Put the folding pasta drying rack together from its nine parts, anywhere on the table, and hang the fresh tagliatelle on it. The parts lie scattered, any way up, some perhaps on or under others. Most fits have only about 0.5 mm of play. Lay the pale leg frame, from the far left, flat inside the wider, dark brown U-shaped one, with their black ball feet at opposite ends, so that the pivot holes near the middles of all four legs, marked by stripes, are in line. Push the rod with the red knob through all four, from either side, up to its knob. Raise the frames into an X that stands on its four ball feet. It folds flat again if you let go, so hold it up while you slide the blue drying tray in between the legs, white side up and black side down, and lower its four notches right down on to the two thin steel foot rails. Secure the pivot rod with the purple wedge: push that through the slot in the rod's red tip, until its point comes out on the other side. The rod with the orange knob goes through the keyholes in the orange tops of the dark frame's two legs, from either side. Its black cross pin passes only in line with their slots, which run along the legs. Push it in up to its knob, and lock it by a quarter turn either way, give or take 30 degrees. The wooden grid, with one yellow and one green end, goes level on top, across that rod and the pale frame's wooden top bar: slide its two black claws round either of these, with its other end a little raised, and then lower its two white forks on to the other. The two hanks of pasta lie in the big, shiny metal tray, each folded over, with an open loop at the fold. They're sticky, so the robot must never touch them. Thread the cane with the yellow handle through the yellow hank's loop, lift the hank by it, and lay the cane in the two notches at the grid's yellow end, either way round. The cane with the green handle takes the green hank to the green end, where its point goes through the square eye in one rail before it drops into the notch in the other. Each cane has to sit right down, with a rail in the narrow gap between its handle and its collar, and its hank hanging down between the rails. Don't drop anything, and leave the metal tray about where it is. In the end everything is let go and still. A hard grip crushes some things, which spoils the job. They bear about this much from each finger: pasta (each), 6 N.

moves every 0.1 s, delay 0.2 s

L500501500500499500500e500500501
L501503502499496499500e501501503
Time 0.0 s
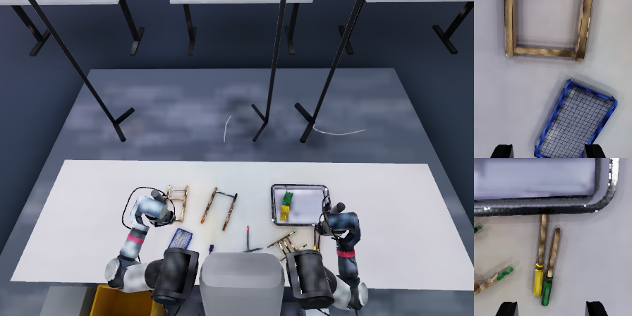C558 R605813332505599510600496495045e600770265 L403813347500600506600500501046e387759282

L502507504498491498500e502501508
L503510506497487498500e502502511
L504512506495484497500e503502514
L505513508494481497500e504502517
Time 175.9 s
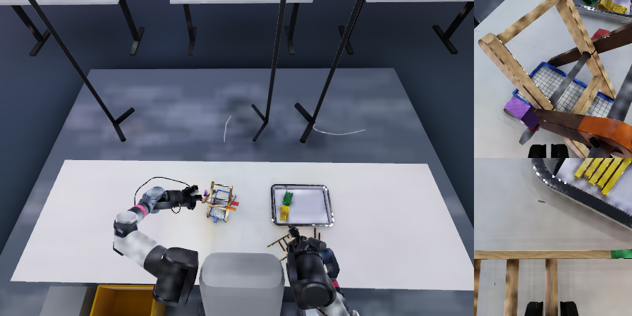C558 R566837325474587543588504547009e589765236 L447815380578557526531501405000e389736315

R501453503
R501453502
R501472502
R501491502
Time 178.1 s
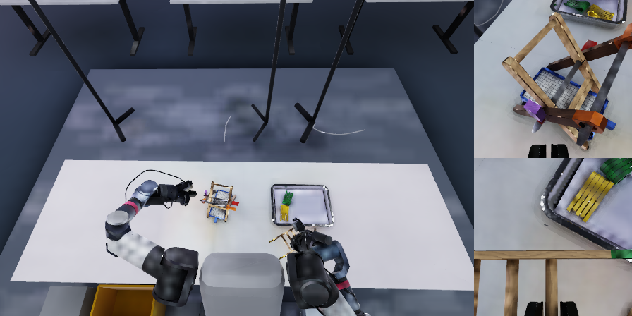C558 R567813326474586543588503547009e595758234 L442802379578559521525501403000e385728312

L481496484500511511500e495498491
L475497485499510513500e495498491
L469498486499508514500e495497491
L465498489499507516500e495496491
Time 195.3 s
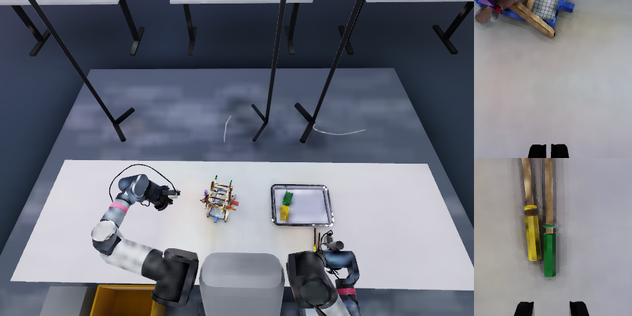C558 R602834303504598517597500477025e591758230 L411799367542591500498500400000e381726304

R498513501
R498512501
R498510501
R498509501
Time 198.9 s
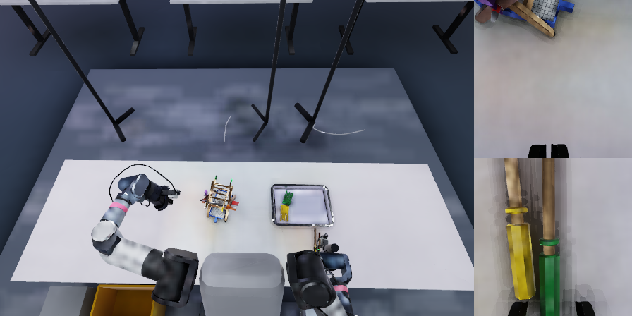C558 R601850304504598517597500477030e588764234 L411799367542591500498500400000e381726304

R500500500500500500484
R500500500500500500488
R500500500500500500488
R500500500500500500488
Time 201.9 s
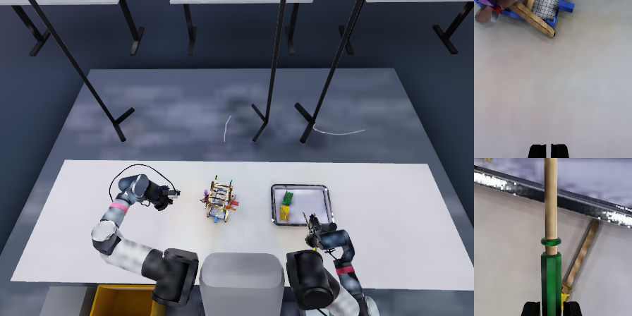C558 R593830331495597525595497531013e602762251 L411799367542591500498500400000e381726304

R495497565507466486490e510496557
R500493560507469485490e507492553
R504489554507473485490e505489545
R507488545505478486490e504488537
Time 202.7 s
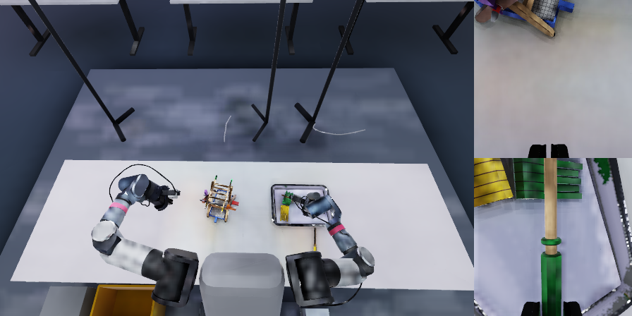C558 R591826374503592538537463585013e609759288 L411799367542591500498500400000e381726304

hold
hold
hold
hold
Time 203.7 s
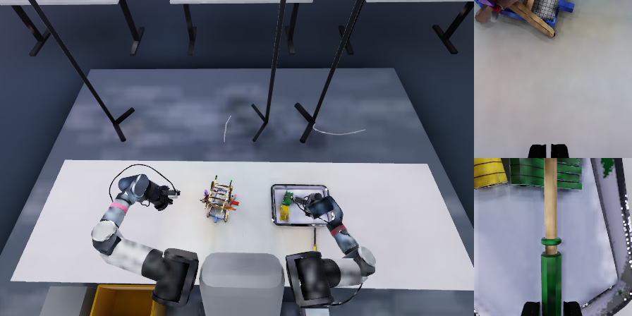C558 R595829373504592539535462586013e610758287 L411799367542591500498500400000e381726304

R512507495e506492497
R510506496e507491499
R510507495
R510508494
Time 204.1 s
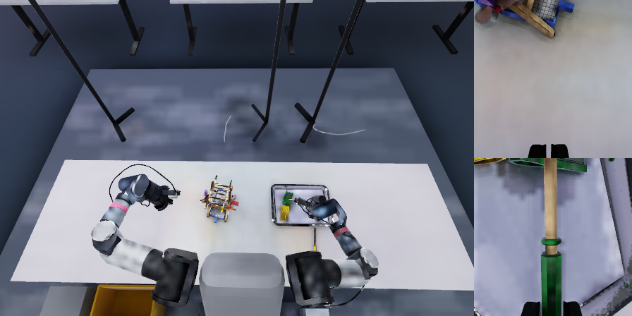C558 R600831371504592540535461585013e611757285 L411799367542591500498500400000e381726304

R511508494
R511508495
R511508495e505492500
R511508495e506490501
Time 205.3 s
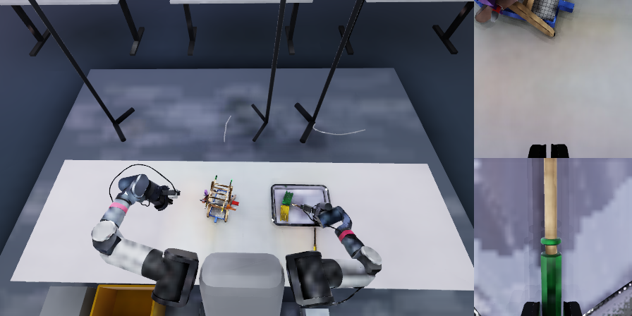C558 R609844367505592539534462586013e613754285 L411799367542591500498500400000e381726304

R488501506
R488502505
R488501505
R487501506e498500508
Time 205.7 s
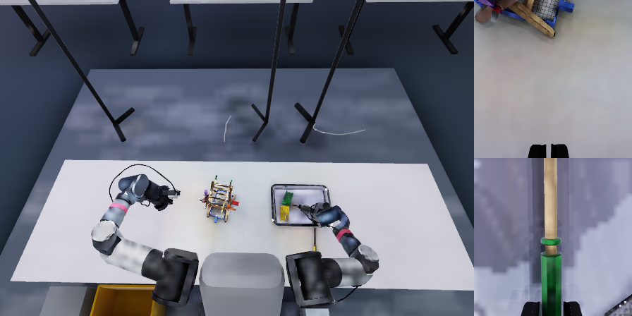C558 R606845368504592538535462586013e612755287 L411799367542591500498500400000e381726304

R485500507e498500508
R489499505
R490500505
R490501504
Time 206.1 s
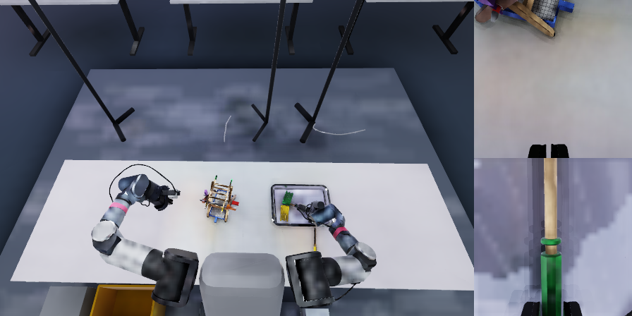C558 R601845370504592538535463586013e611756289 L411799367542591500498500400000e381726304

R490500505
R491500504
R491500504
R493500503
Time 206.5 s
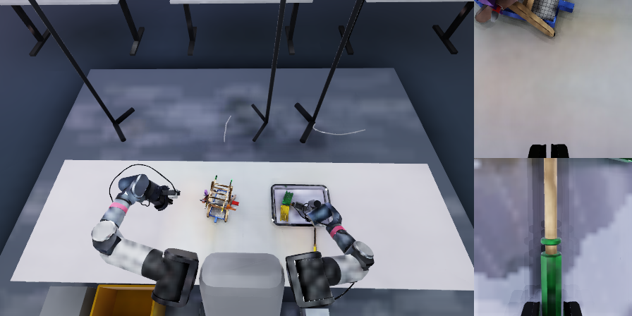C558 R598846371504592538535463586013e609757291 L411799367542591500498500400000e381726304

R494500503
R494500503
R494500502
R495500502
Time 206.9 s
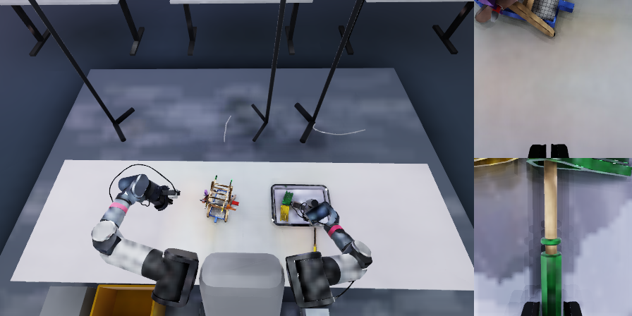C558 R595846373504592538534463586013e608759292 L411799367542591500498500400000e381726304

R495500502
R495500503
R496500502
R496500502
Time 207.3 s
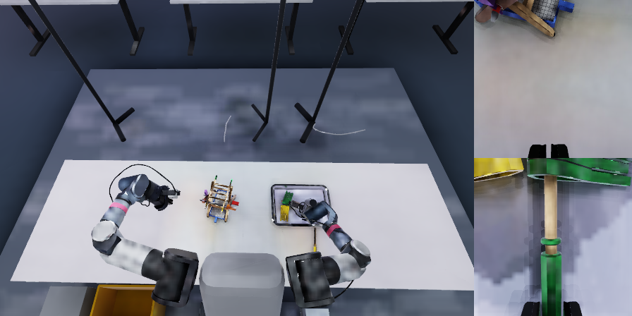C558 R594846373504592538534463586013e607759292 L411799367542591500498500400000e381726304

R497500501
R497500502
R498500501
R497500501
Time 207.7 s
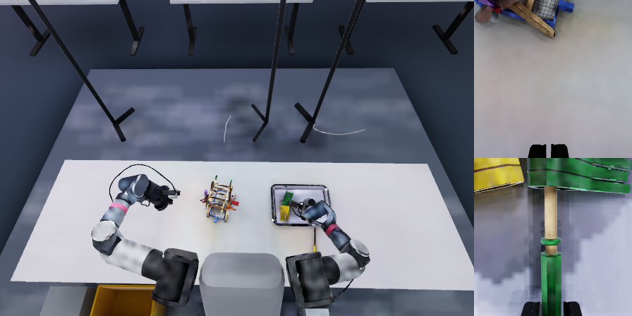C558 R592846374504592539534463586013e607760293 L411799367542591500498500400000e381726304

R497500501
R496500502
R497500502
R497500502
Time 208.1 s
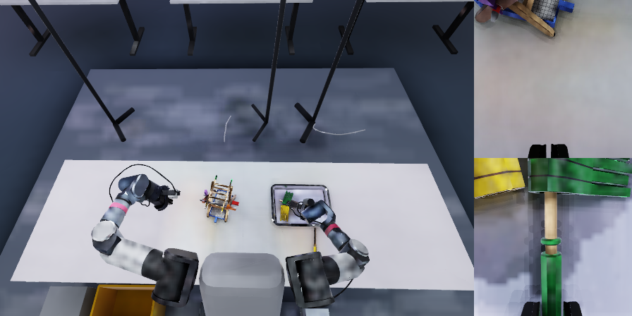C558 R592846374504592538534463586013e606760293 L411799367542591500498500400000e381726304

R498500501
R497500501
R497500501
R498500501
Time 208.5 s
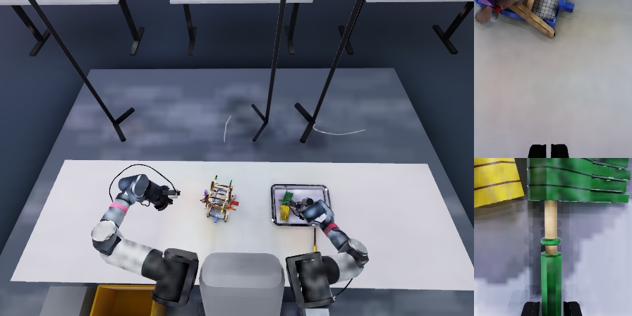C558 R591846375504592539534462586013e606761294 L411799367542591500498500400000e381726304

hold
hold
hold
R500487502502500504490
R500475502503500507490
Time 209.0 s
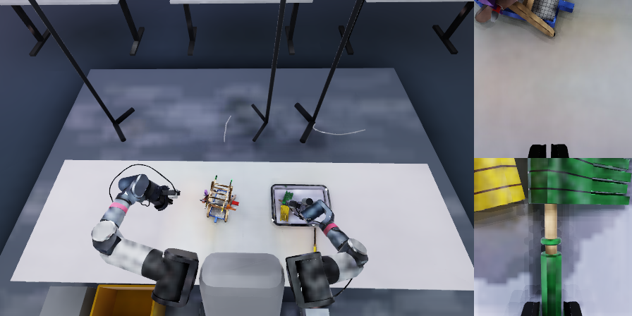C558 R590846375504592538534463586013e606760293 L411799367542591500498500400000e381726304

R505466506503500505490
R505464509502500503490
R506462511
R506462512
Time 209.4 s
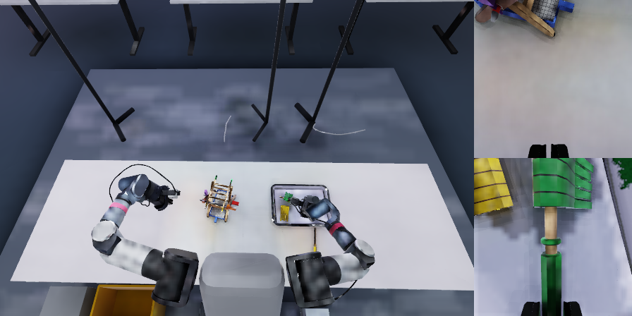C558 R590836376497591541537463585013e610755292 L411799367542591500498500400000e381726304

R505461513
R505461513
R503476508
R501491504
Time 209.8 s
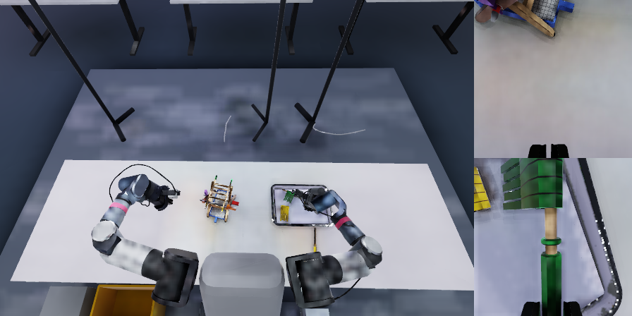C558 R593821380497591541538463585013e614748294 L411799367542591500498500400000e381726304

hold
hold
hold
hold
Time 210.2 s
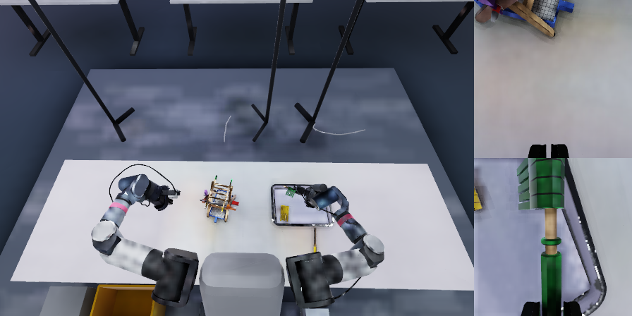C558 R593817382497591542538462584013e615745295 L411799367542591500498500400000e381726304

hold
hold
hold
R495500502e498501503
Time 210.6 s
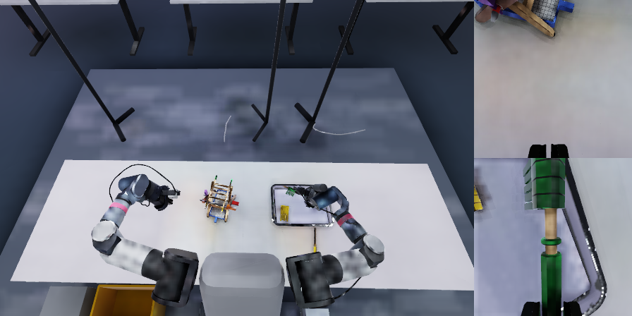C558 R593817382497591542537462585013e615745295 L411799367542591500498500400000e381726304

R484498507499501502490e494505509
R467494515499501505490e488509518
R451490522499501508490e482511527
R437485526499500509490e475510535
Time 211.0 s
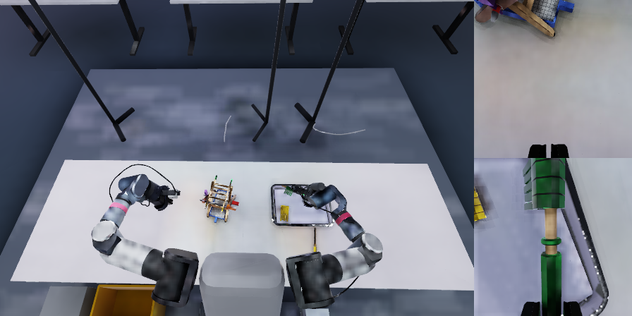C558 R589816384495591541539464585013e613746298 L411799367542591500498500400000e381726304

R425478527499499508490e469507541
R416470526498497507490e462503546
R412463523498495505490e457496547
R411457517499494504490e454489545
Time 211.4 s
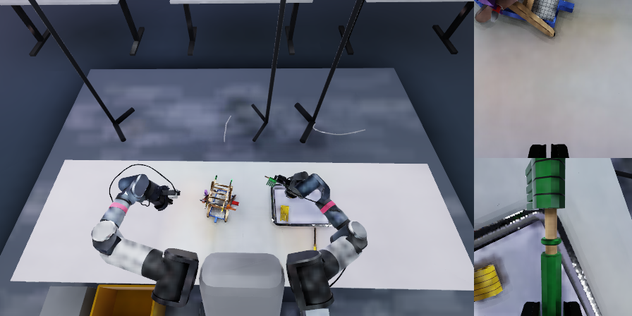C558 R562809394485591538543471586013e602750312 L411799367542591500498500400000e381726304

R415455510500494501490e453484541
R424456504501494499490e454479535
R435458499502494498490e458478528
R448464496502495497490e463479521
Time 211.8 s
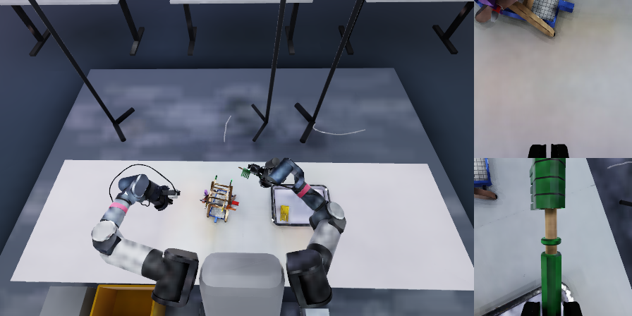C558 R526793400479591535537475589013e584745330 L411799367542591500498500400000e381726304

R462473495502496497490e471482514
R478484497501498498490e483489508
R492494499e493495503
hold
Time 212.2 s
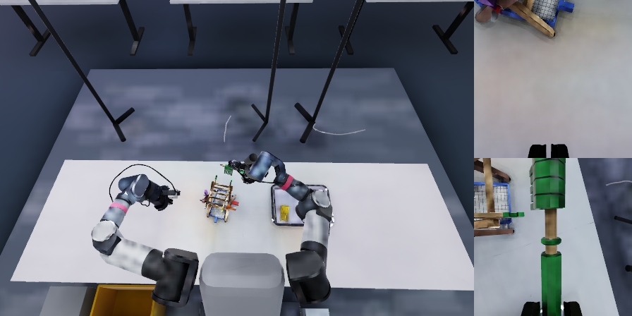C558 R507779398480591536530471591013e570738338 L411799367542591500498500400000e381726304

hold
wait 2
R493499497501500494490e488493504
R483496491503499482490e465481510
R480492490505498480490e460479509
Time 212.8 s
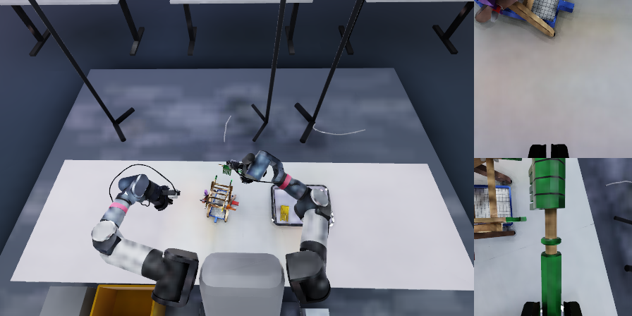C558 R506779398482592536530471591013e568736339 L411799367542591500498500400000e381726304

R488494495503499490490e478488504
R499498500
hold
hold
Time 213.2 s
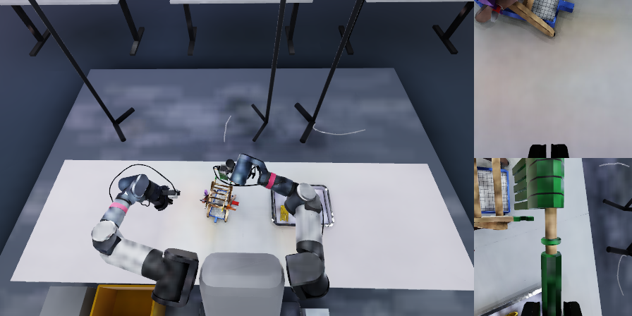C558 R500777395499592539523462590013e557731342 L411799367542591500498500400000e381726304

hold
hold
hold
R501506500
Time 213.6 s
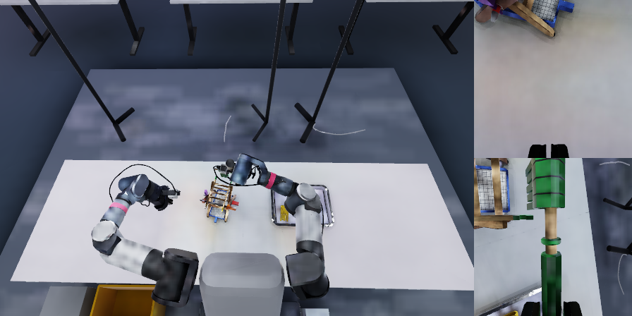C558 R500777395499592539523462590013e557731342 L411799367542591500498500400000e381726304

R502512500500500498490
R503516500500500497490
R501515499499500497490
R501515499e499498501
R501515500500500498490e500497501
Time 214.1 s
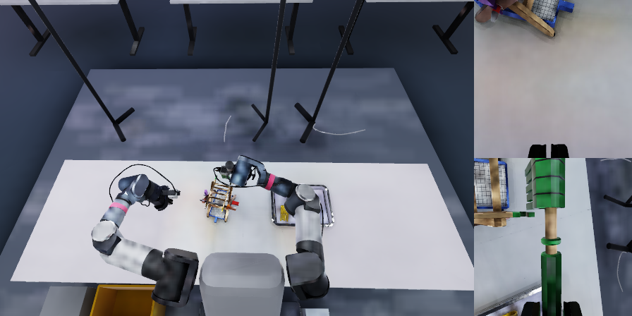C558 R501781395502592539522462590013e557732342 L411799367542591500498500400000e381726304

R503509501
R501508500500500498490
R501510500
R500511500
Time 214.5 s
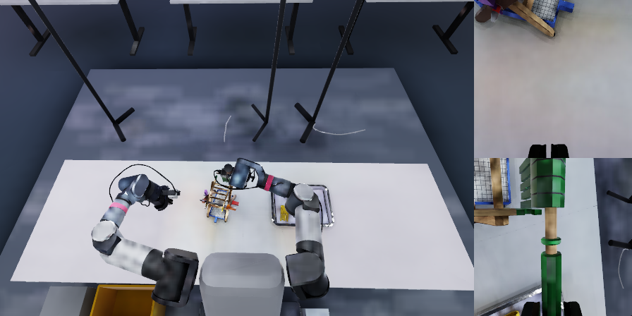C558 R502786395505592538521462590013e556732342 L411799367542591500498500400000e381726304

R501510500500500499490
R501510500
R500509500499499499490
R500508500e498497501
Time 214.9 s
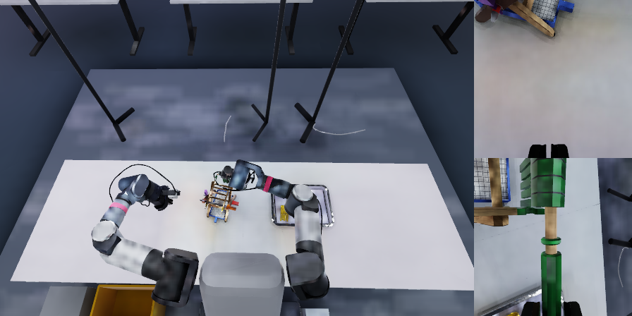C558 R502790395506592538521462590013e556733342 L411799367542591500498500400000e381726304

R500507499500500499490e498497501
R501505501
R501503501
R500504500
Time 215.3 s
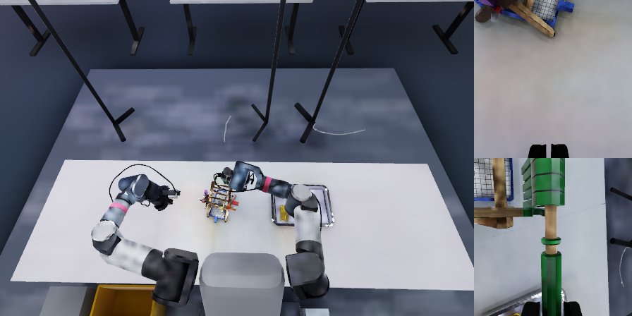C558 R503793395507593537520462590013e555733342 L411799367542591500498500400000e381726304

R499505500
R499505500
R499504500
R500504500
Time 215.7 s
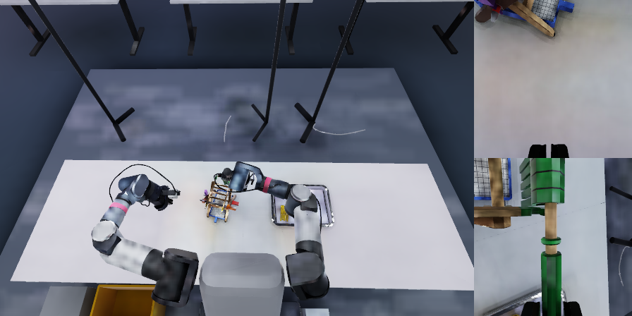C558 R503794395507593537520462590013e555734342 L411799367542591500498500400000e381726304

R500504500
R500504500
R499504500
R499504500
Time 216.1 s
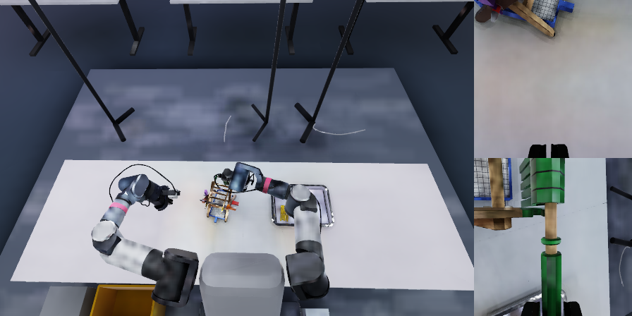C558 R503795395507593537520462590013e555734341 L411799367542591500498500400000e381726304

R500503500
R500503500
R500503500
R500504500
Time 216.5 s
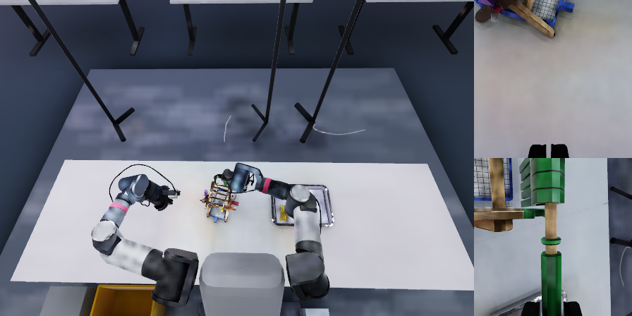C558 R503796395507593537520462590013e555735341 L411799367542591500498500400000e381726304

R499504500
R499504500
R499503500
R500502500
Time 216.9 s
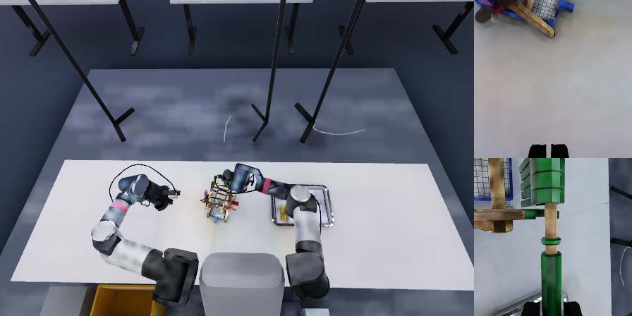C558 R503798395507593537520462590013e555735341 L411799367542591500498500400000e381726304

hold
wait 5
R498501500
R496501500499500499490
R496501501
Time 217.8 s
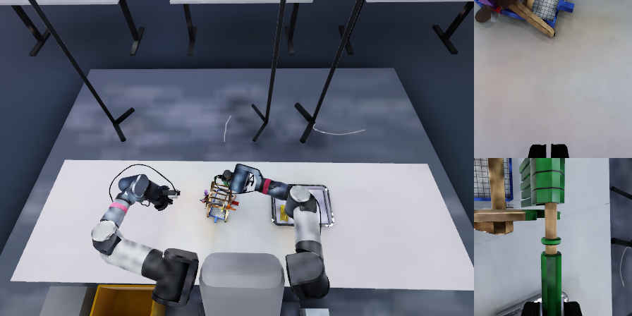C558 R503798395507592537520462590013e555736341 L411799367542591500498500400000e381726304

R496499501
R497500500
R497500500
R497500501
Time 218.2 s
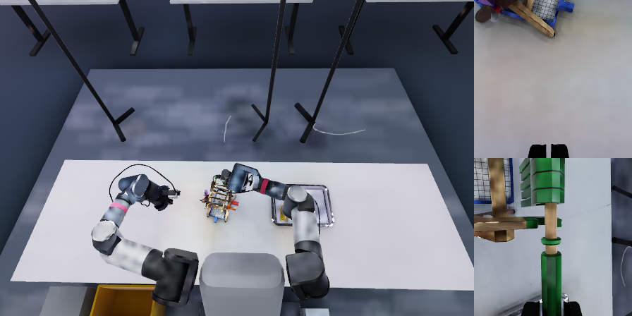C558 R501799395508593537520462591013e552736341 L411799367542591500498500400000e381726304

R497499501
R497499501
R497500501
R498500500
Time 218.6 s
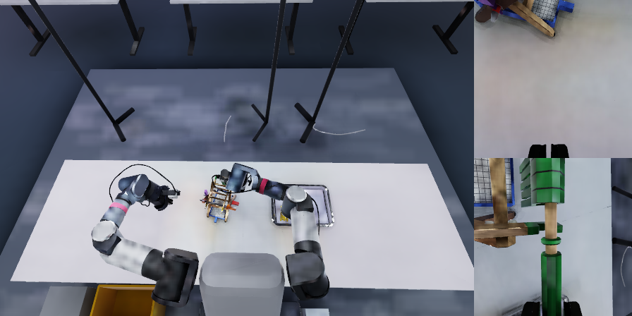C558 R500799395508593537520463591013e551736341 L411799367542591500498500400000e381726304

R498499500
R498499501
R497500501
R497500501
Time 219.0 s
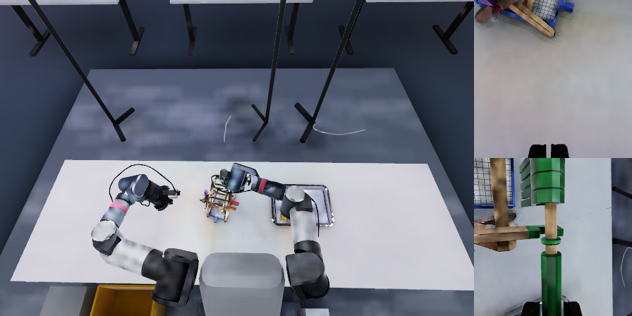C558 R499799395508593536520463591013e550736341 L411799367542591500498500400000e381726304

R497500501
R498500501
R498500501
hold
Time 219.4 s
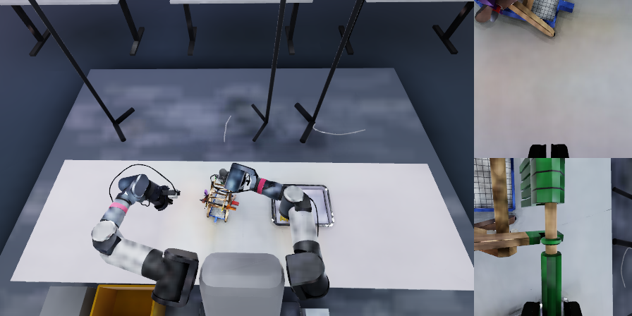C558 R498799396508593536520463591013e549736341 L411799367542591500498500400000e381726304

hold
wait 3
R500501500501500501490
R500502500501500502490
R501503500501500502490
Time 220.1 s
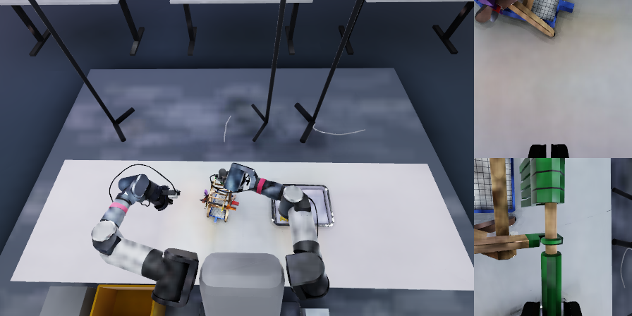C558 R498799396508593537520462591013e549736341 L411799367542591500498500400000e381726304

R500503501501500503490
R500502500
R501502500
R500502500501500502490
